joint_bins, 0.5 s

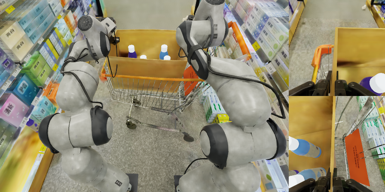R joints 24 -8 -19 -94 -2 109 16, 608 -189 869, 38 4 -92, -18 -98 -11, 6. L joints -24 -2 27 -101 -10 141 10, 718 258 858, 68 -9 -73, -6 -100 7, 8. Camera -135 3 1427, 61 6 -79, 4 -100 -4

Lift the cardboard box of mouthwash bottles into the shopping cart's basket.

128 131 123 105 138 141 120 0 128 128 126 101 127 157 133 0
